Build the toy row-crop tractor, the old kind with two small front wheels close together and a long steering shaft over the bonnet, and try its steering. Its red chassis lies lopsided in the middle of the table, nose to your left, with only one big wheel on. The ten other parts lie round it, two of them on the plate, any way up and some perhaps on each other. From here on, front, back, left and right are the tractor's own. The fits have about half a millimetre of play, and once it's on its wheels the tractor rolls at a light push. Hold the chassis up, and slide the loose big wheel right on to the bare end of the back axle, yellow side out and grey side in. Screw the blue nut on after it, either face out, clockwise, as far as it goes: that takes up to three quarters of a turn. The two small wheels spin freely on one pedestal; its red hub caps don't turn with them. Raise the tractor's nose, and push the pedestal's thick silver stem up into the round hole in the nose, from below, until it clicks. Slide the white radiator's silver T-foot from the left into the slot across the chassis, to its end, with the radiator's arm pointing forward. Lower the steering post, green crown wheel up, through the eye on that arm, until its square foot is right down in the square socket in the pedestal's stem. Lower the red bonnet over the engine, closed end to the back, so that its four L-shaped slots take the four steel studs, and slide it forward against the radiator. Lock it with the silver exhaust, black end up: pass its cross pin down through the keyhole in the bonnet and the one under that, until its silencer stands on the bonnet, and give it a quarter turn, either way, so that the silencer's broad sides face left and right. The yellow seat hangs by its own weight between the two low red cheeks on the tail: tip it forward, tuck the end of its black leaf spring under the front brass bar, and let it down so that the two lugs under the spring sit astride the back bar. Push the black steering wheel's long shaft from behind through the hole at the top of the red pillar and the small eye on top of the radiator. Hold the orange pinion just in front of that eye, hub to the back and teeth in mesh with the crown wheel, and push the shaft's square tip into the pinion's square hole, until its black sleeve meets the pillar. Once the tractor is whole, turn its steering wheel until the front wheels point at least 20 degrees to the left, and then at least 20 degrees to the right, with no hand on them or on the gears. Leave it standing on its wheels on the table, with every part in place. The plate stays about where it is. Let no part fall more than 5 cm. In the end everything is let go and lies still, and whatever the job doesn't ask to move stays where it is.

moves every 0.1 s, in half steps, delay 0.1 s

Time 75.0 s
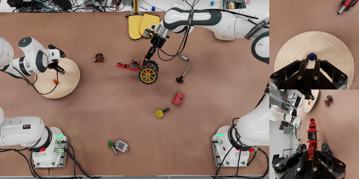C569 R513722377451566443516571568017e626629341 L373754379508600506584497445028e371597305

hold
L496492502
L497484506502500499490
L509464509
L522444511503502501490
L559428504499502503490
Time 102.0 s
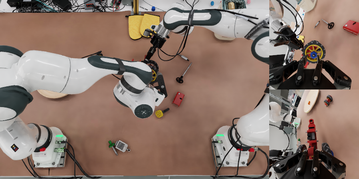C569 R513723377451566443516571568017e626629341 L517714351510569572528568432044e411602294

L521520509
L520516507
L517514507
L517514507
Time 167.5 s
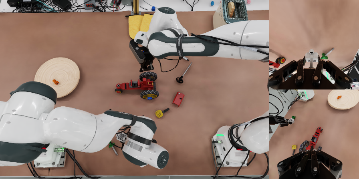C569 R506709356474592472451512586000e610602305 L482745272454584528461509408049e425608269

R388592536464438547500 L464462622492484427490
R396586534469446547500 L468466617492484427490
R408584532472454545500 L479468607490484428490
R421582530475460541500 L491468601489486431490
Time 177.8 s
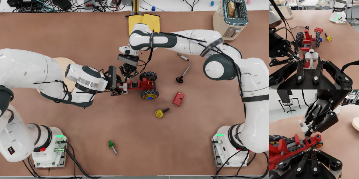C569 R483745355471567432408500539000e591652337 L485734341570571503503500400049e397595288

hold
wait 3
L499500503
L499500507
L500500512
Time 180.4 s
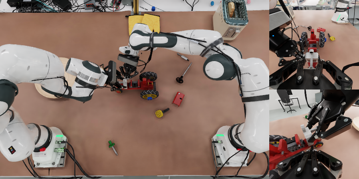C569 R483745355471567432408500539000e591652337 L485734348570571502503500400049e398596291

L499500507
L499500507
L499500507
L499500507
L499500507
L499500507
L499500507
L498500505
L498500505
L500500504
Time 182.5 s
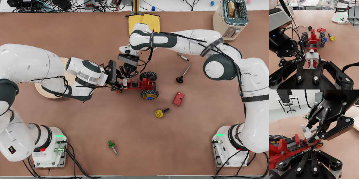C569 R483745356471567432408500539000e591652337 L485733349571571503504500400059e398596292

L499502489
L499502489
L499502489
L499502489
L499502489
L499502489
L499502489
L499502489
L499500489
L500500491
L500498491
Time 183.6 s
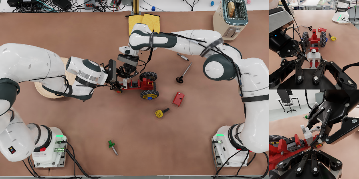C569 R483745355471567431408500539000e591652337 L485734350570571503504500400065e398596292

L499498494
R500500504 L500496496
R498498505 L501496497
R498498505 L501496497
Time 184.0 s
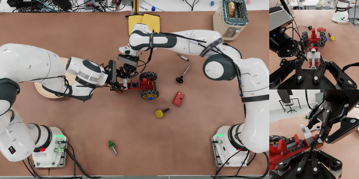C569 R483745355471567431408500539000e591652337 L485734349570571502503500400065e398596292

R498498505 L500496500
R498498505 L500496500
R498498505 L500496500
R498498505 L500496500
R498498505 L500496500
R500498504 L500496500
L500496500
L500496500
L500496500
L500496500
L500496500
L500496500
L500496500
R498500505 L494490501
R498500513500502500500 L488484500
R500490530501502502500 L473466497
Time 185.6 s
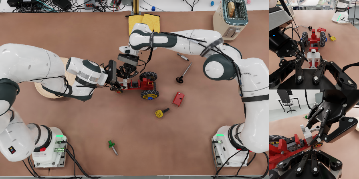C569 R483745356471567432408500539000e592652337 L485734349571571503503500400065e398596291

R503480544501504502500 L461450492502500499500
R512470551 L453426476501504502500
R519464551 L449410462500508504500
R521470539498498496500 L452410437500516512500
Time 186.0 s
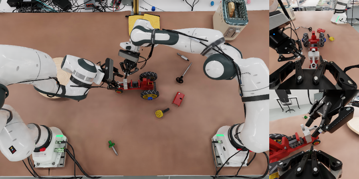C569 R484741362468567433409498541000e592653338 L481727348570571502502501400065e392593287

R518478524497496495500 L459414420500522516500
R510492510499496494500 L466436396498532522500
R505504504 L474454377495538523500
R503512501 L481480357491548525500
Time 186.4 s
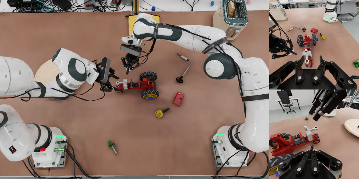C569 R486736366468566431408498540000e593654339 L475716337563577492488500401065e379589275

R502512499 L487498347489554529500
R502510499502498495500 L485520339486558528500
R502508499502498495500 L484534338483560527500
R503508501503498494500 L474552336479560525500
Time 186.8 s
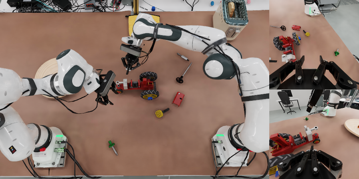C569 R486737366469565431408499540000e593655339 L472715313546584471460490409065e373589268

R504508503 L466564338478558521500
R504506503 L460586348477554520500
R504504503 L457604359475554516500
L464612385476546511500
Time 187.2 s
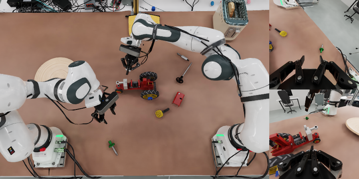C569 R486738366471567431408500540000e592656338 L465723288526583451438475425065e375589268

L475612409479540507500
L495590441485526501500
L512568464489516497500
L526542486493508495500
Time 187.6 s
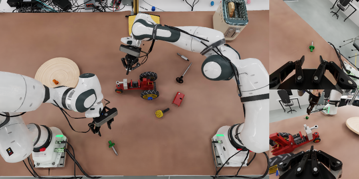C569 R486738366471567432408501540000e592656338 L457737274511579440427465441065e386590275

L531526494497504495500
L531516499
L530514500
L527514499
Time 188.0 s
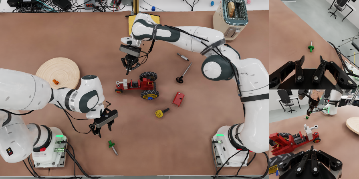C569 R486738366471567432408501540000e592656338 L457739273510578438426465443065e390591278

L527514499
L522514499
L514512501
L508510502
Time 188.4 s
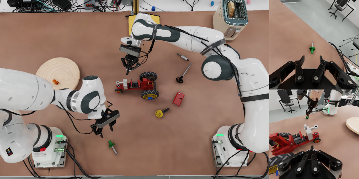C569 R486738366471567432408501540000e592656338 L460740273511578438425466444065e391591278

L502504504
hold
L496496502
L498494501
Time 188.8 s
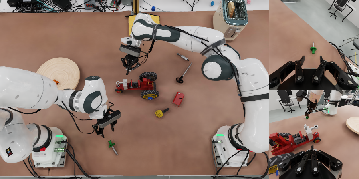C569 R486738366471567432408501540000e592656338 L461742273511578438425466444065e394592280

L497494499
L497494499
L497494499
L497494499
L497494499
L497494499
L497494499
L497494499
L497494499
L496496497
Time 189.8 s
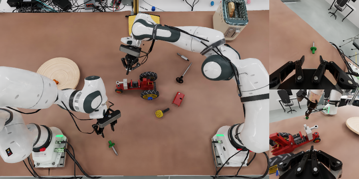C569 R486738366471567432408501540000e592656338 L461741274511578438425466444065e394592280

L496496497
L495498496
L495498496
L496500497
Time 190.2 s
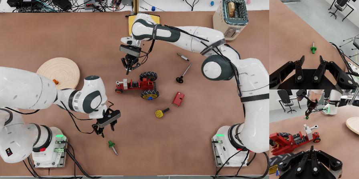C569 R486738366471567432408501540000e592656338 L461741274511578438425466444065e393592279

hold
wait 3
L506502506497498504500
L511504512495496507500
L515508515488494516500
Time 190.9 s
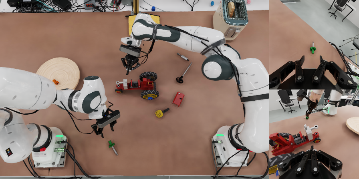C569 R487738366471567432408501540000e592656338 L460741273511578438425466444065e393592279

L516514516484492525500
L508526507482494530470
L502540499482496533470
L499554485485500527471
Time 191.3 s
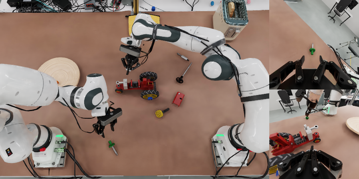C569 R487738366471567432408501540000e592656338 L462739273508574433431456443056e395593281

L496564477488504520486
L500568470494504515500
L505568463496504509500
L513564466498502505500
